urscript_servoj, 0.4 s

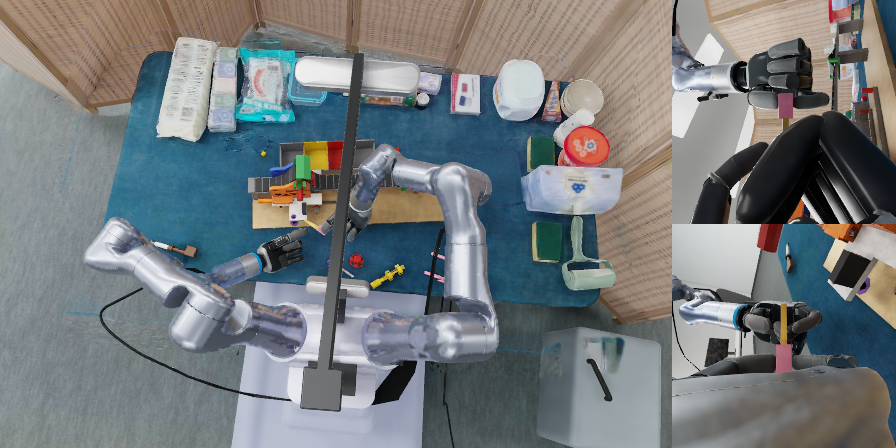R joints 98 -83 17 -73 128 49 -88, 264 53 120, -43 85 -30, 33 -17 -93, 14, tips -10 102 112, -23 123 133, -28 81 85, -45 82 78, -63 85 73. L joints -30 -79 8 -113 69 44 -101, 261 102 112, 63 -69 35, 33 -16 -93, 25, tips -5 92 120, 14 119 146, 16 84 79, 34 89 74, 51 87 66. Camera -70 -10 1304, 29 3 -96, 9 -100 0
servoj([1.7119, -1.4414, 0.3046, -1.2730, 2.2426, 0.8592, -1.5432]) # right
rq_move(222) # right
set_thumb([-0.010, 0.102, 0.112]) # right
set_index([-0.023, 0.123, 0.133]) # right
set_middle([-0.028, 0.081, 0.085]) # right
set_ring([-0.045, 0.082, 0.078]) # right
set_little([-0.063, 0.085, 0.073]) # right
servoj([-0.5159, -1.3782, 0.1454, -1.9751, 1.1977, 0.7690, -1.7666]) # left
rq_move(193) # left
set_thumb([-0.005, 0.092, 0.120]) # left
set_index([0.014, 0.119, 0.146]) # left
set_middle([0.016, 0.084, 0.079]) # left
set_ring([0.034, 0.089, 0.074]) # left
set_little([0.051, 0.087, 0.066]) # left

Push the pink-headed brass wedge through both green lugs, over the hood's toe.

servoj([1.7146, -1.4420, 0.3085, -1.2730, 2.2439, 0.8596, -1.5469]) # right
rq_move(255) # right
set_thumb([-0.010, 0.102, 0.113]) # right
servoj([-0.5297, -1.3800, 0.1376, -1.9844, 1.1691, 0.7683, -1.7501]) # left
rq_move(196) # left
